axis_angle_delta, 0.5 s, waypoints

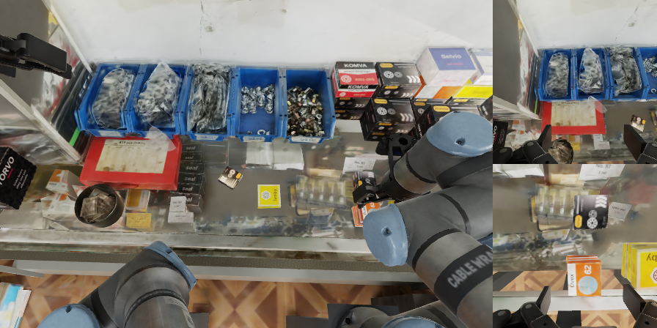R 298 -319 92, 0 0 -100, 0 -100 0, 87. L 376 321 432, 48 -3 -87, -4 -100 1, 88. Camera 58 -10 734, 48 2 -88, 3 -100 -1

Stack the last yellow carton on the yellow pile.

right position: 5.6 18.5 -0.6; rotation: 0.01 -0.05 1.00 1.1; gripper: 8.7
